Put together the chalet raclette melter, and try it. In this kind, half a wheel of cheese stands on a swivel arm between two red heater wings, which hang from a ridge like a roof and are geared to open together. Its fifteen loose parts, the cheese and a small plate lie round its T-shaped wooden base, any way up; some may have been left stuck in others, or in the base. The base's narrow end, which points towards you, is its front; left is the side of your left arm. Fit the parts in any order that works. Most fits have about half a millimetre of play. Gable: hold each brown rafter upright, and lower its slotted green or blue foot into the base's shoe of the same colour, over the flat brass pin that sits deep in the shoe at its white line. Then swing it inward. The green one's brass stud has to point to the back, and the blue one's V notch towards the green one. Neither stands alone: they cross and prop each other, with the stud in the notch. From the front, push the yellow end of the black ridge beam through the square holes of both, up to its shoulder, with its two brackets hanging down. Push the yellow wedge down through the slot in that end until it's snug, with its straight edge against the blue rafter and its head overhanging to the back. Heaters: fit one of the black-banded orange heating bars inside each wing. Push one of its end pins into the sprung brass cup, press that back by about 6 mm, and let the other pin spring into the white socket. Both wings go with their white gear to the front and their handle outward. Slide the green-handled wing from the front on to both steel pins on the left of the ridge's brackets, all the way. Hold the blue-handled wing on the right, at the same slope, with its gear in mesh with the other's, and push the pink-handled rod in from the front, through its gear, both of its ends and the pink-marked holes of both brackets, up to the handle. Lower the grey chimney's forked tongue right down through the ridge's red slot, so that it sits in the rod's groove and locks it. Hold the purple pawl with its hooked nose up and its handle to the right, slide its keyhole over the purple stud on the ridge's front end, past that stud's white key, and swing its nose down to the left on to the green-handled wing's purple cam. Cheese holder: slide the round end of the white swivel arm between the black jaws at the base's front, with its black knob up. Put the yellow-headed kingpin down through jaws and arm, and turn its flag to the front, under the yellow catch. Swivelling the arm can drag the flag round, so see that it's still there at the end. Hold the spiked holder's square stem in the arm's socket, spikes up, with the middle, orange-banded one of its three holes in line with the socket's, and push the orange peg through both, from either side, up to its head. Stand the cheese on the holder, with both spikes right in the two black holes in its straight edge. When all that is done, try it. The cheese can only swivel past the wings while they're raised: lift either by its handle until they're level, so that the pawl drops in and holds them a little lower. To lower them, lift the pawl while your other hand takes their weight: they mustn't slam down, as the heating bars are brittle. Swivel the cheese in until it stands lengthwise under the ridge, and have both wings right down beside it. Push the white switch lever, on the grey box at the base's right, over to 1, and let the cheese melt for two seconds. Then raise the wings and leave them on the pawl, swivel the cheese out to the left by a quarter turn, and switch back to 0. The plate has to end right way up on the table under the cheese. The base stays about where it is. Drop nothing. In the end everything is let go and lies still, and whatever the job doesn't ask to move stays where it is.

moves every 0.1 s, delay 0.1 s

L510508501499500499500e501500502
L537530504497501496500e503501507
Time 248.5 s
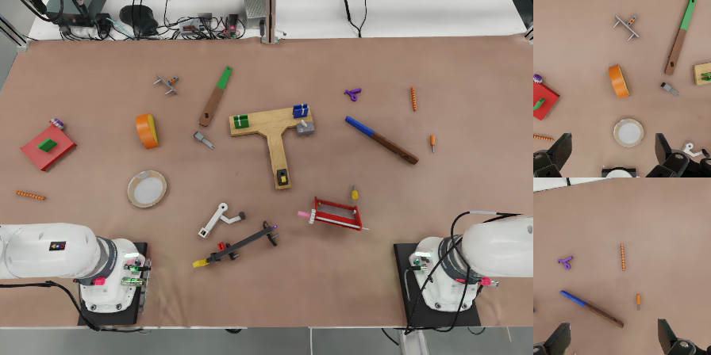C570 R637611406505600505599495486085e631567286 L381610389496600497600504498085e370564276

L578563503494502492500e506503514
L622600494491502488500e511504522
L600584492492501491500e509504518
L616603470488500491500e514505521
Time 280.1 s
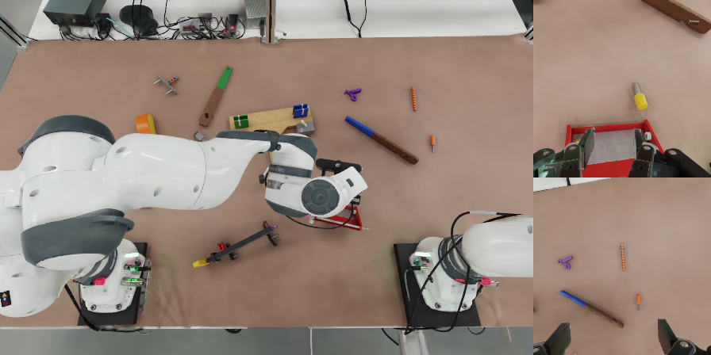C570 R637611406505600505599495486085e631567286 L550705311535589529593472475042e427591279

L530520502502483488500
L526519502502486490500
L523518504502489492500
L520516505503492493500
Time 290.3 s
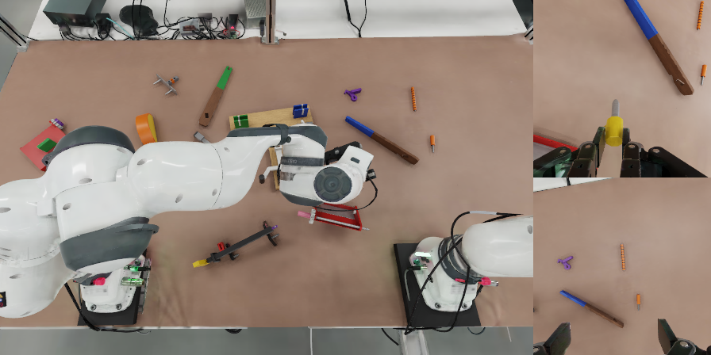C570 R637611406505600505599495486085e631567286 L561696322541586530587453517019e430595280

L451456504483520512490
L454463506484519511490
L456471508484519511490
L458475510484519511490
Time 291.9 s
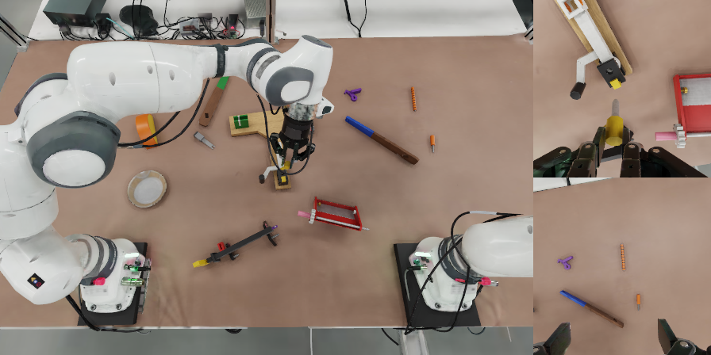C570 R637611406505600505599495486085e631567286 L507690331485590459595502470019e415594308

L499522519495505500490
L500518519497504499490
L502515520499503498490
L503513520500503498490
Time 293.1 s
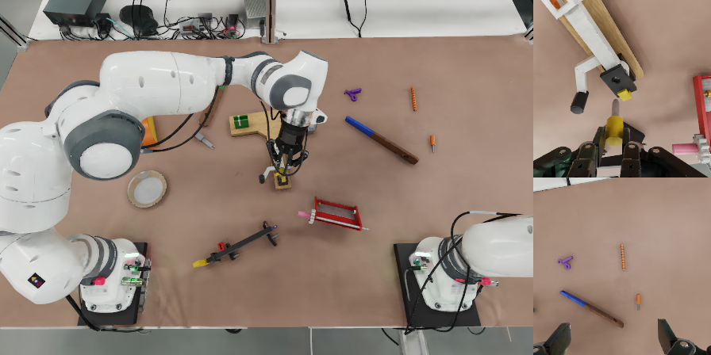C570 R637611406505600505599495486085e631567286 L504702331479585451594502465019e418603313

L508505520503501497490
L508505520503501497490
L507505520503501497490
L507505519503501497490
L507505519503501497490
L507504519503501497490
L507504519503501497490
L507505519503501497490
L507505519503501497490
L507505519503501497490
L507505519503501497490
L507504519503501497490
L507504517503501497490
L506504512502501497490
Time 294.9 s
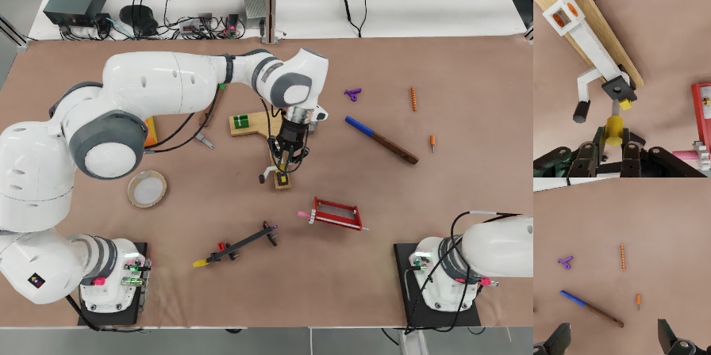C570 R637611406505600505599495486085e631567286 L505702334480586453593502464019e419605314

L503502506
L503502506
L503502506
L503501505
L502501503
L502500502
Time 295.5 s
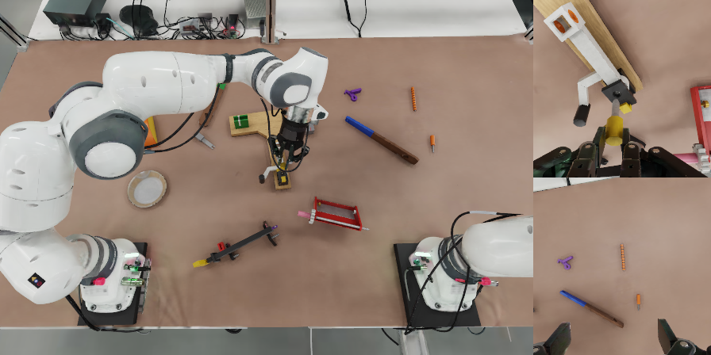C570 R637611406505600505599495486085e631567286 L505703336481587454593501464019e419605314

hold
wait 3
L501503499498500501490
L500506498496500501490
L500508498494501502490
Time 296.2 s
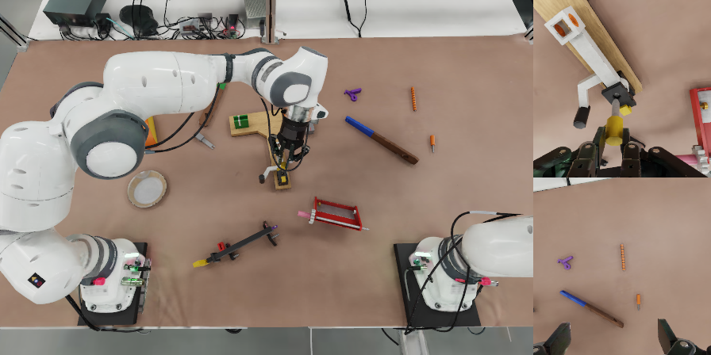C570 R637611406505600505599495486085e631567286 L506703336482587454593501464019e419606314

L498508497493501503490
L499504497494501503490
L500501497495501502490
L500497496497501501490
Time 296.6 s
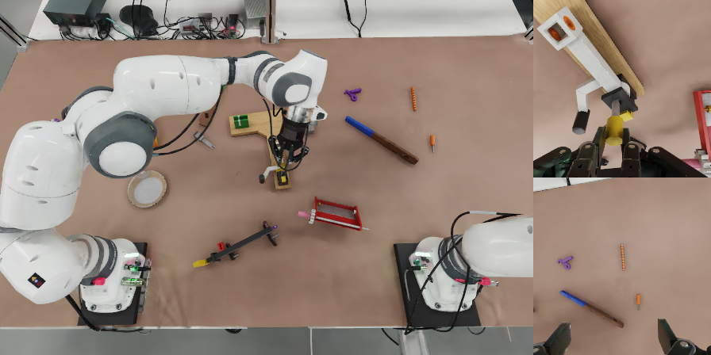C570 R637611406505600505599495486085e631567286 L506706337480585450593501463019e420610316

L500498495
L500498495
L499498495
L499497496
L499497496
L499497496
L499497496
L499497496
L499497496
L499497497
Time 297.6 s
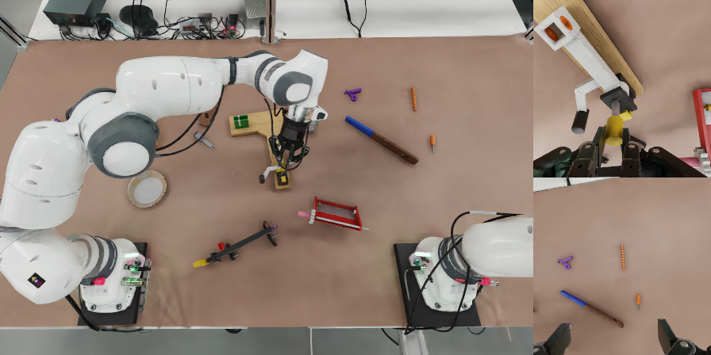C570 R637611406505600505599495486085e631567286 L506706336479584449593500463019e421611316

L500498498
L500499498
hold
hold
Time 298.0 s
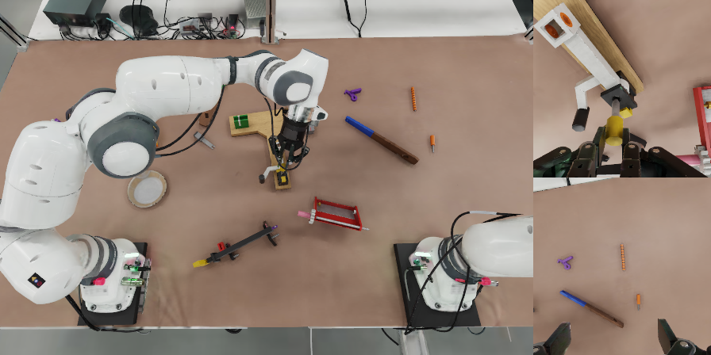C570 R637611406505600505599495486085e631567286 L505706336479583449593501463019e421611316

hold
L500501498
L500503499500498500490
L501504499
L501505499
L501507499
L501509499
L501511500
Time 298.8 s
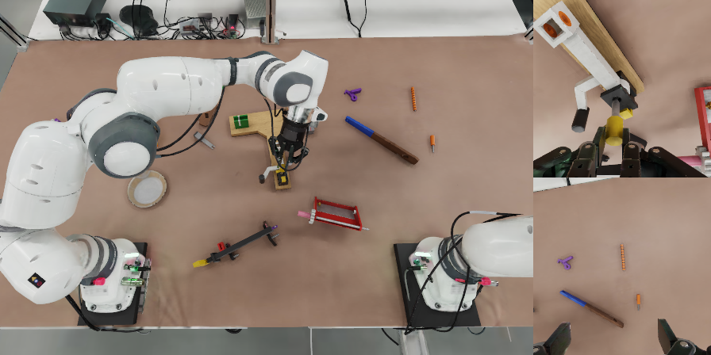C570 R637611406505600505599495486085e631567286 L505707336479583449593501463019e421612316

L501513500
L501515500
L500516499
L500517499
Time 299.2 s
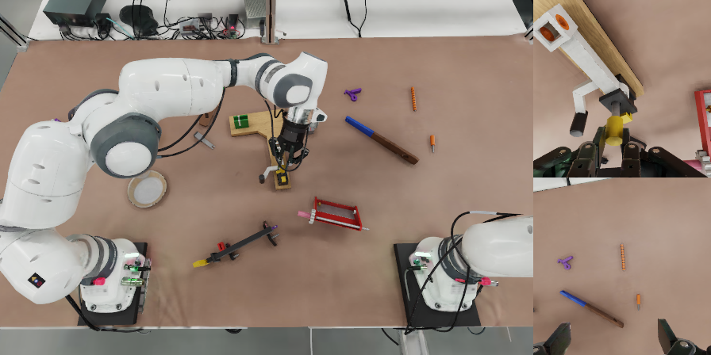C570 R637611406505600505599495486085e631567286 L506709336479583449593500463019e421613317

L500518499
L500517499
L500516499
L500514500
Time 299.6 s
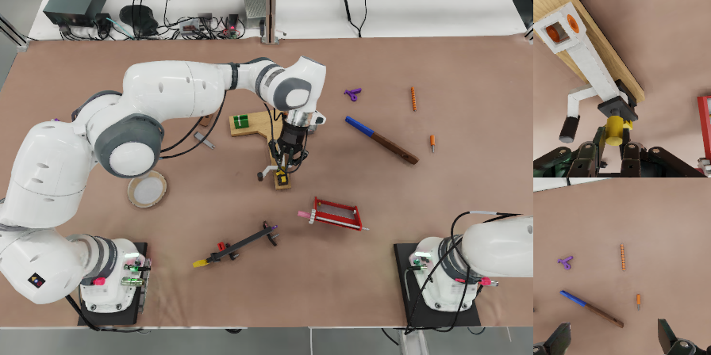C570 R637611406505600505599495486085e631567286 L506712336479583448593500464019e422614317

L500512500
L500511500
L500510500
L500511500
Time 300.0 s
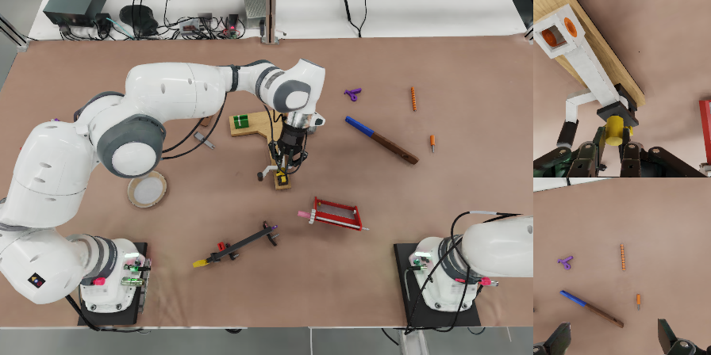C570 R637611406505600505599495486085e631567286 L506714336479583448593500464019e422615318

L500513500
L500513500
L500513500
L500513500
L500513500
L500513500
L500513500
L500512500
L500512500
L500513500501493500490
L500514499500487500490
L500514499500479500490
L500514500500473499490
L500514500501470499490
L500514500502468499490
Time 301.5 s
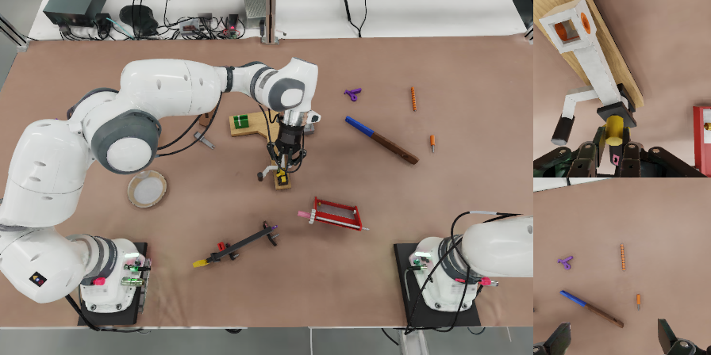C570 R637611406505600505599495486085e631567286 L506714335487581443598501479019e419613319

L500514500503476499490
L500514500504484499490
L499513500504490499490
L500500500500500500490
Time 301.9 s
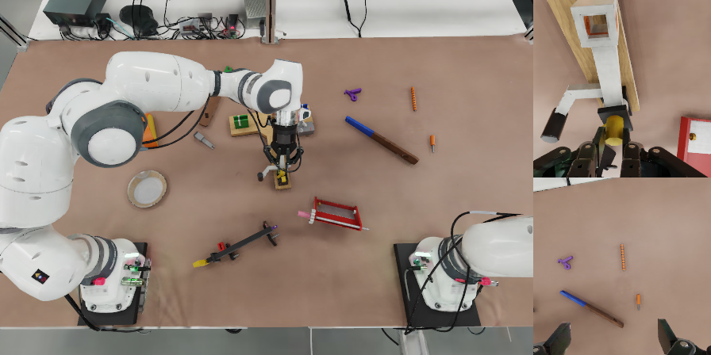C570 R637611406505600505599495486085e631567286 L506715335497581442600501496019e415607319

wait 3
L500501500500494500490
L500502500500488500490
L501502500500480500490
L501503500500474500490
L500503500501470499490
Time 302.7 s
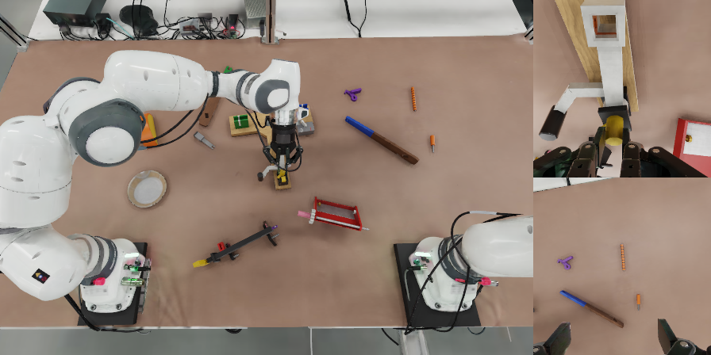C570 R637611406505600505599495486085e631567286 L506715335501581441600502504019e413606319

L500503500502468499490
L500503500503468499490
L500503500503467500490
L500503500503467500490
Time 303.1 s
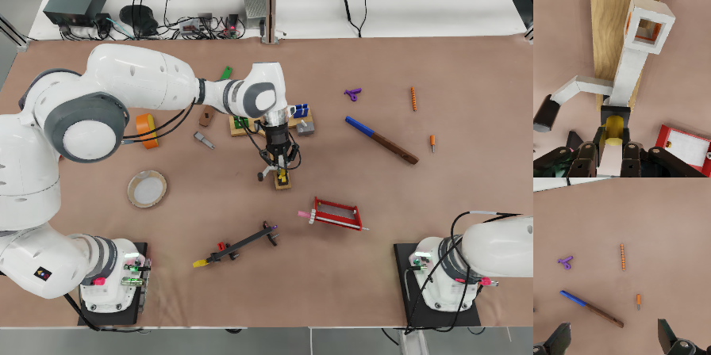C570 R637611406505600505599495486085e631567286 L506715335517580442595502530019e408599318

L500503500503467500490
L499503500503468500490
L498502500503468500490
L497502500502476501490
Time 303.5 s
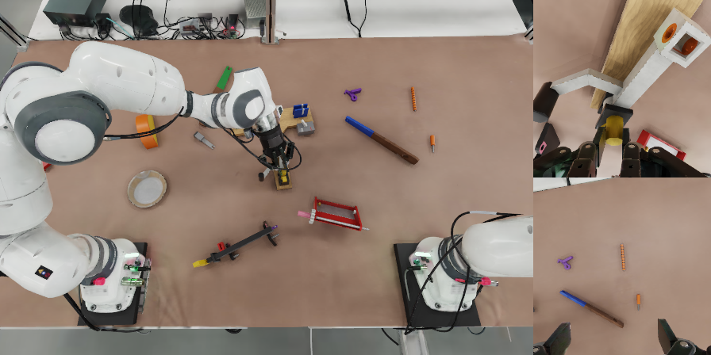C570 R637611406505600505599495486085e631567286 L508715335532580450583501555019e405593315

L495502500502484501490
L495502500501490501490
L495502500501492501490
L495502500501493501490
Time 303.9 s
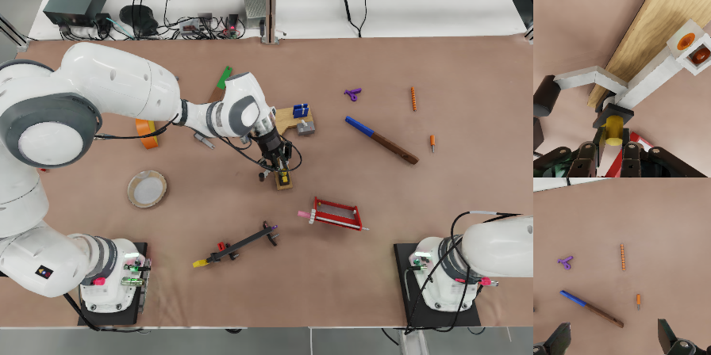C570 R637611406505600505599495486085e631567286 L508715335538581455576501565019e403590312

L495502500501493501490
L495502500501494500490
L495502500501494500490
L495502500501494500490
L495502500501494500490
L497501500500497500490
L500500500500500500490
L500500500500500500522
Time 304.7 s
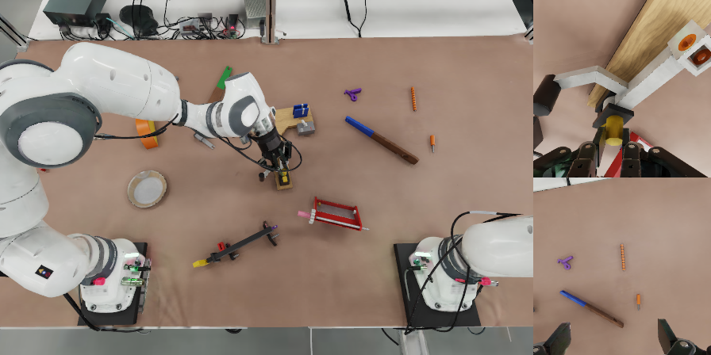C570 R637611406505600505599495486085e631567286 L508715335538581455576501565019e403590312

L500500500500500500522
L500500500500500500522
L499500501500500500513
L499500502
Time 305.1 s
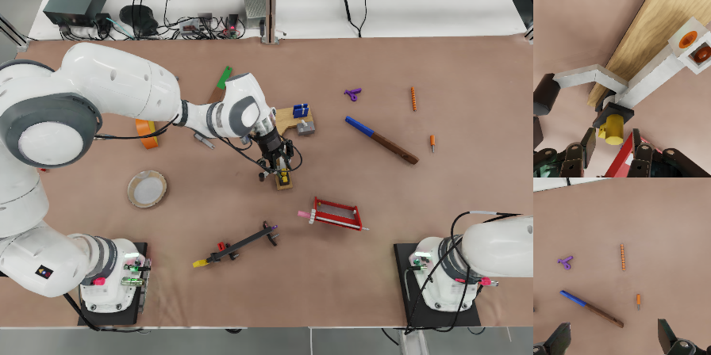C570 R637611406505600505599495486085e631567286 L508715335538581455576501565040e403590313

L498499503
L498499503
L498499502
L498499502
L498499502
L498499502
L495494505
L493489508
L489481512
L484474515
L479468517
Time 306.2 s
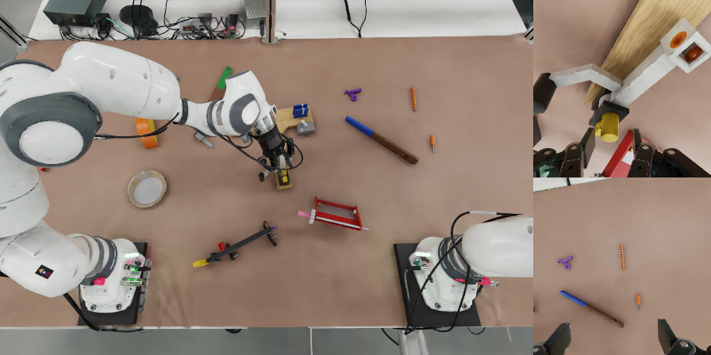C570 R637611406505600505599495486085e631567286 L509714337539580455576500565041e403590313

L476464517
L478471511
L482481506
L486490501
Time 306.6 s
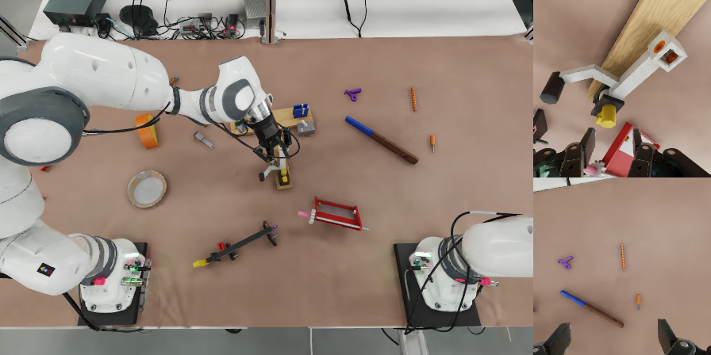C570 R637611406505600505599495486085e631567286 L506706341539580454576500565041e400587312

L487495498
L487496498
L487496498
L487496498
L487496498
L488496498
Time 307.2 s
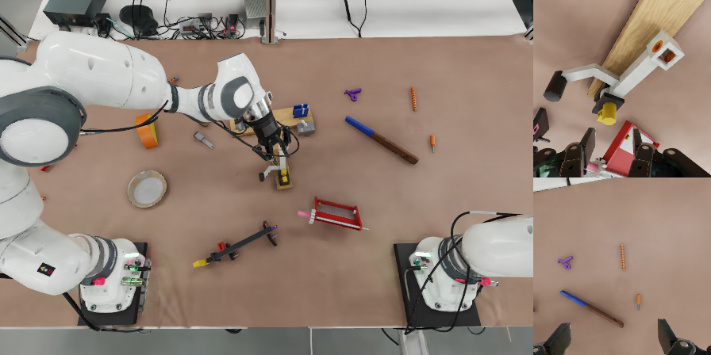C570 R637611406505600505599495486085e631567286 L505705342539580454576500565041e399586311

L490496499
L493497499
L497498499
hold
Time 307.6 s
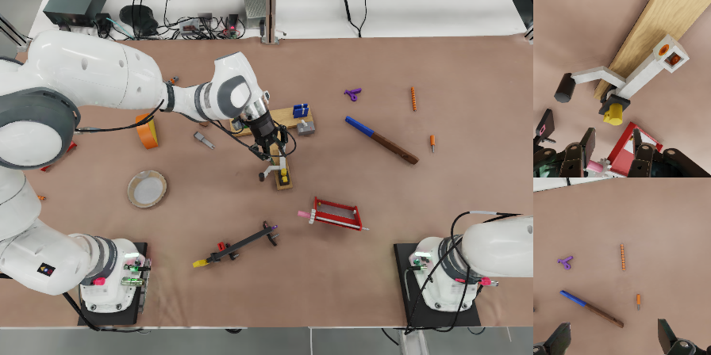C570 R637611406505600505599495486085e631567286 L503704341538581455576500565041e398585310

hold
hold
hold
hold
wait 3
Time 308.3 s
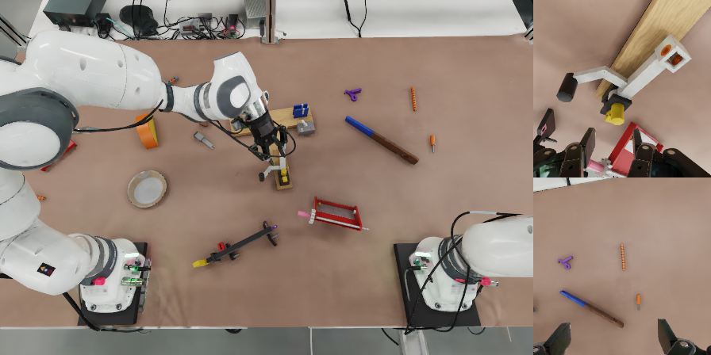C570 R637611406505600505599495486085e631567286 L502704341538581455576501565041e398584309

hold
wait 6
L502508504500508500500
L503515507499516500500
L506519510499522499500
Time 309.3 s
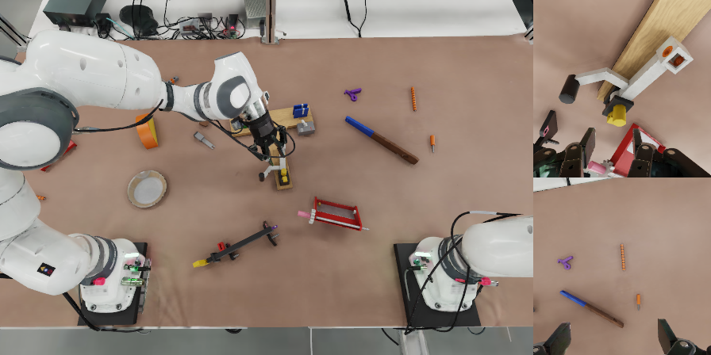C570 R637611406505600505599495486085e631567286 L501704341535582454578501562040e399585310

L510522514499525497500
L513520514500526497500
L515517512501527497500
L517509508502528497500
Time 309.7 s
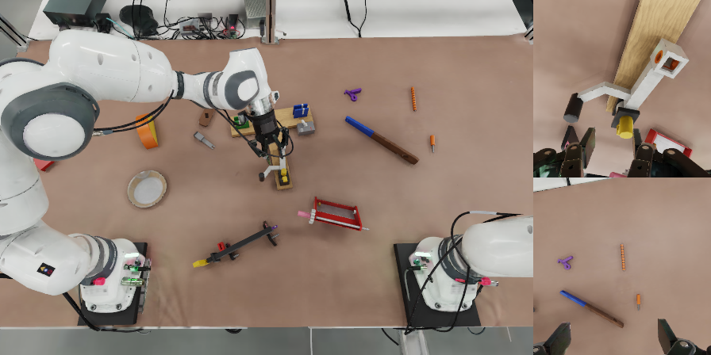C570 R637611406505600505599495486085e631567286 L500708343522582447591502542040e402592316

L518503504503528498500
L519497500504528498500
L519493498505528498500
L520489495505528498500
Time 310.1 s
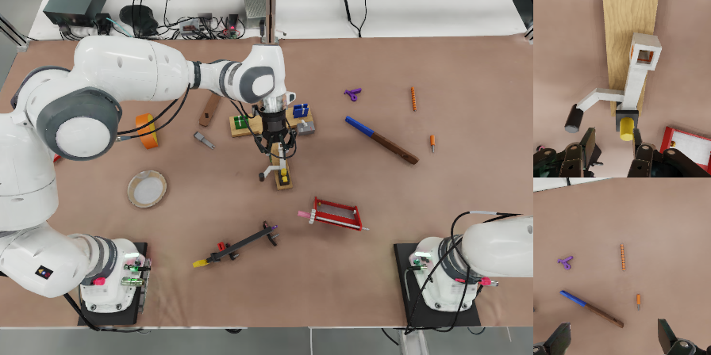C570 R637611406505600505599495486085e631567286 L502708344507584446599502516040e408599318

L520486493505528498500
L517491495503520498500
L514497498501512498500
L509504501499507498500
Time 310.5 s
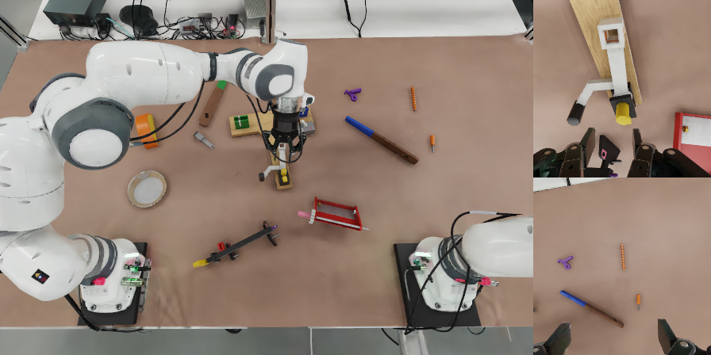C570 R637611406505600505599495486085e631567286 L506703341495587451600502493040e413601316

L506507503498505498500
L505507503498504498500
L506506502499504498500
L507505501499503498500
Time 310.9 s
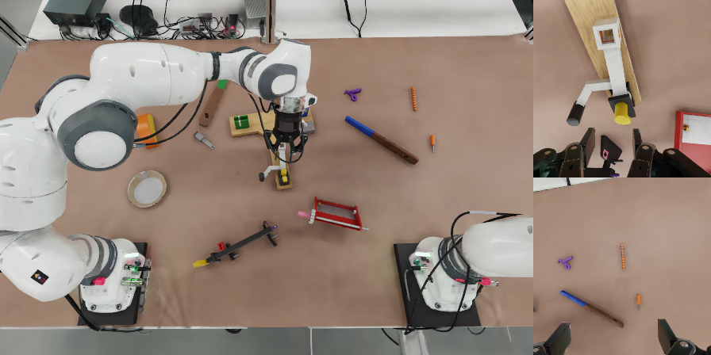C570 R637611406505600505599495486085e631567286 L506703342494587451600502491040e414603316

L507504500499503497500
L507504500499503497500
L507504500499503497500
L507504500499503497500
L507504500499503497500
L507503500499503498500
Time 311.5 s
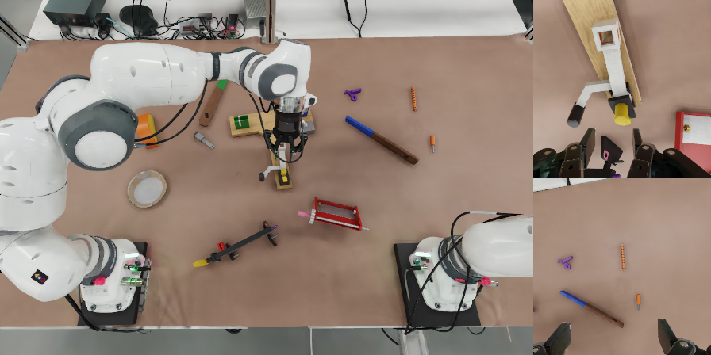C570 R637611406505600505599495486085e631567286 L506703342494587451600502490040e414603317

L506503500
L505502499
L503500499
hold
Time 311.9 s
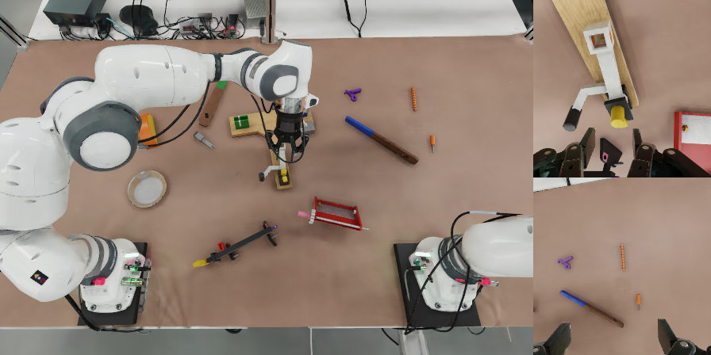C570 R637611406505600505599495486085e631567286 L507704342494587451599500488040e415604317

hold
hold
hold
hold
hold
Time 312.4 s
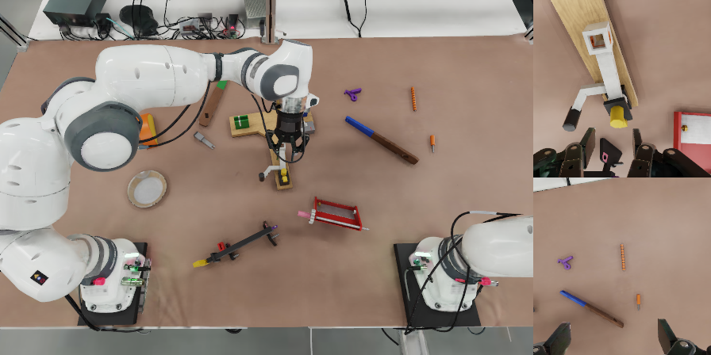C570 R637611406505600505599495486085e631567286 L508704342494587451599500488040e415604317

hold
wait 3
L500507495
L499514491
L499513491
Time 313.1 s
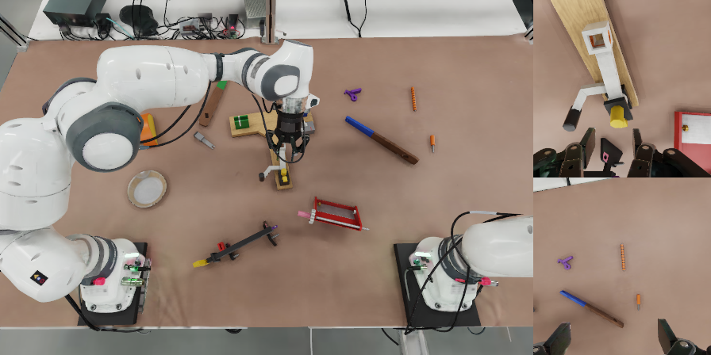C570 R637611406505600505599495486085e631567286 L508705342493587451599501488040e416605317

L499516490
L500516491
L500515492
L499514492
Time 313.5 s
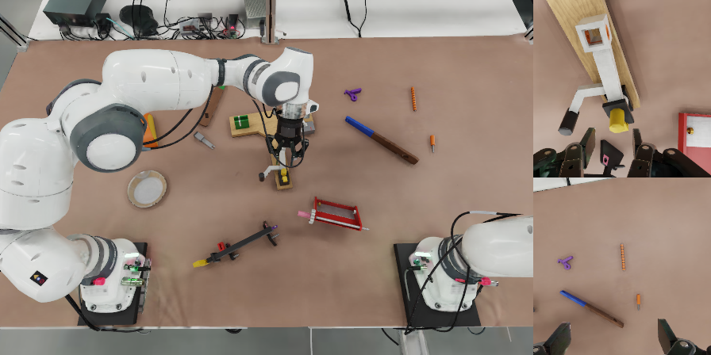C570 R637611406505600505599495486085e631567286 L507709339492586449599501487040e416606317

L499512492
L500509494
L500508494
L500508494
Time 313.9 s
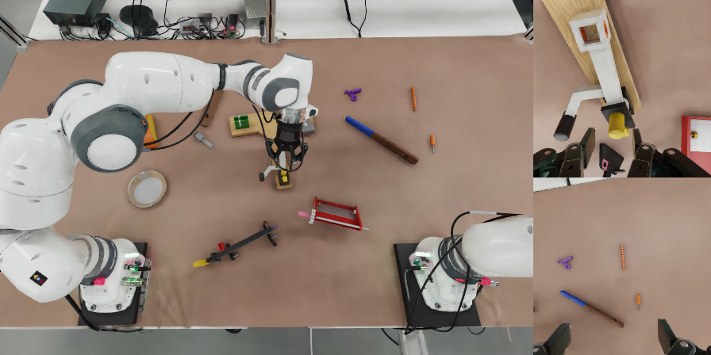C570 R637611406505600505599495486085e631567286 L507712338492586449599502487040e416606317

L500509494
L500510493
L500508494
L500506495
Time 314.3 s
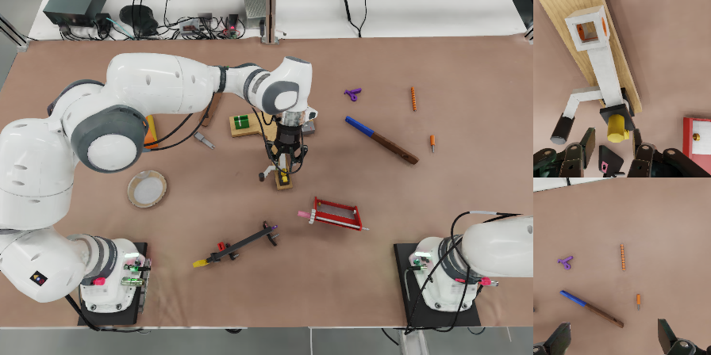C570 R637611406505600505599495486085e631567286 L507713337492586450599502487040e416606317

L500503497
L500502497
L501502498
L501502497
L501502497
L501502497
L501502497
L501502497
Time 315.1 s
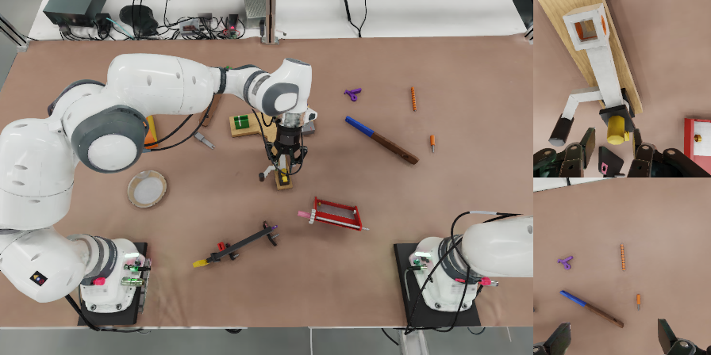C570 R637611406505600505599495486085e631567286 L507714336492586450599501487040e417606317

L499501497
L498499498
L497497499
L497495500
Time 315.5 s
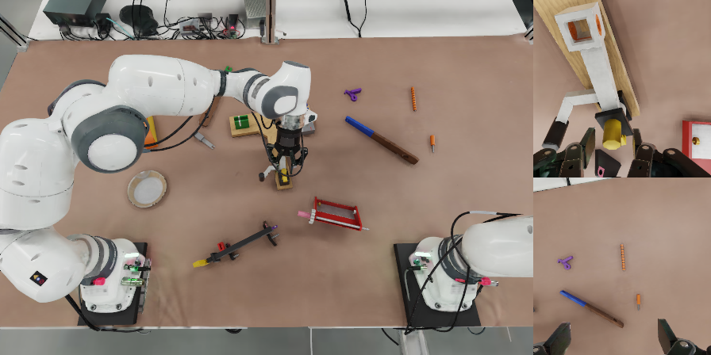C570 R637611406505600505599495486085e631567286 L508716336494586450599500488040e417606317

L497495500
L497495500
L497495500
L497496500
L497497500
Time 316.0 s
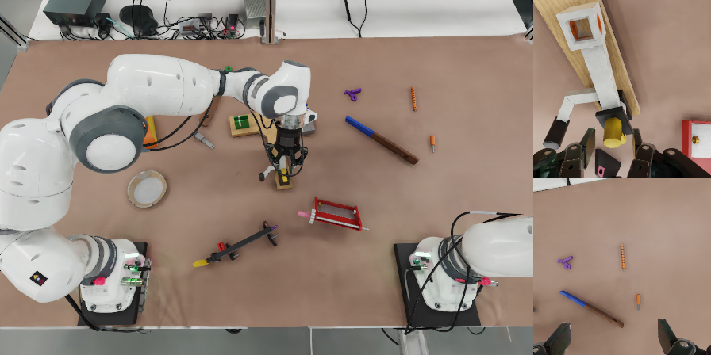C570 R637611406505600505599495486085e631567286 L507715336494586450599500488040e416606317

L498499500
hold
L499500500500499500460
L499500500500499500460
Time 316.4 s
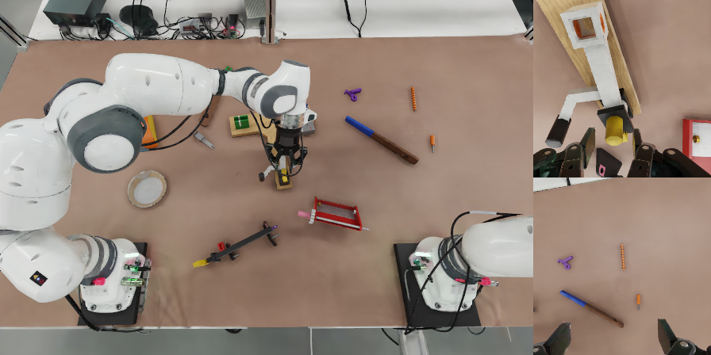C570 R637611406505600505599495486085e631567286 L507715336494587450599500488040e416605316

L499499500500499500460
L499499500500499500477
L499499499500500500481
L499499499500500500481
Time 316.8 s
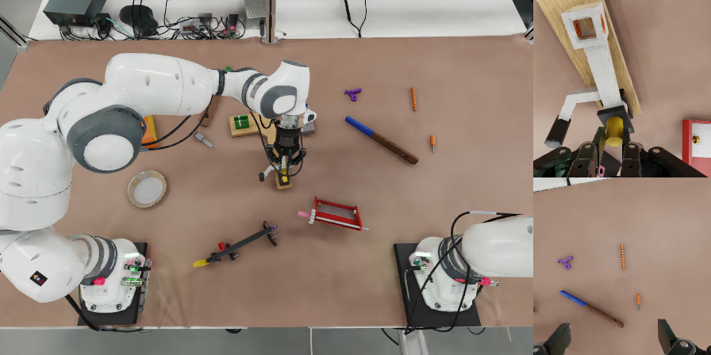C570 R637611406505600505599495486085e631567286 L507715336494587451599500488019e416605316

L499499500500500500481
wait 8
L500501500500494500490
L500503500500489500490
L500503500500482500490
L500502500500476501490
L500502500501481501490
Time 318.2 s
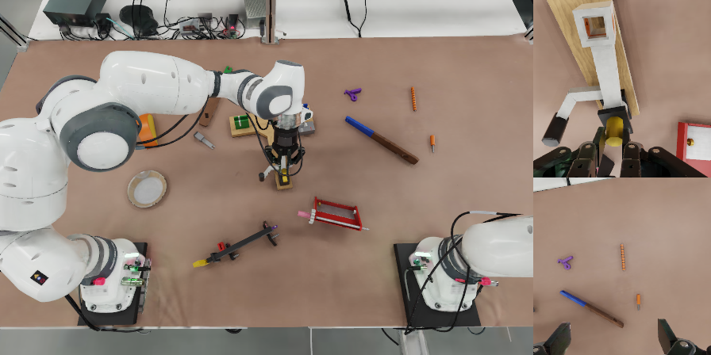C570 R637611406505600505599495486085e631567286 L507715336500586450600499499019e414602316

L500502500501488501490
L500502500501494501490
L500502500500497502490
L501502500500497502490
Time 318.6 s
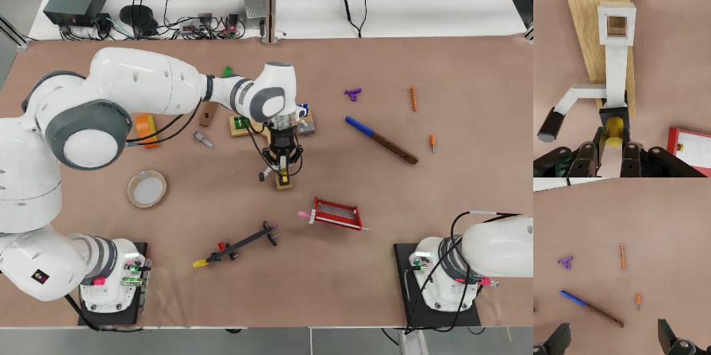C570 R637611406505600505599495486085e631567286 L507715336506587451600499510019e412599315

L501502500
L501502500
L500502500
L500502500
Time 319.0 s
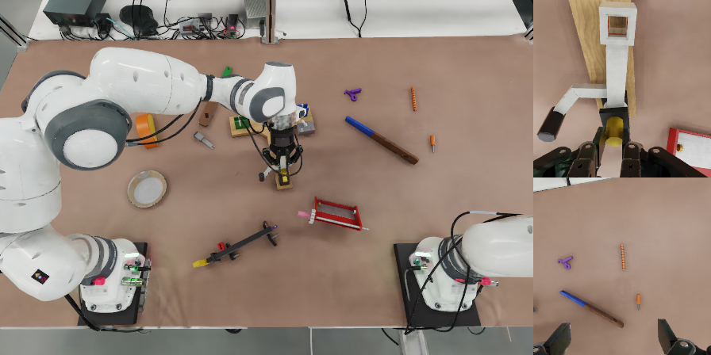C570 R637611406505600505599495486085e631567286 L507715336506587451599499510019e412599315

L500502500
L500502500
L500501500500500500490
L500500500
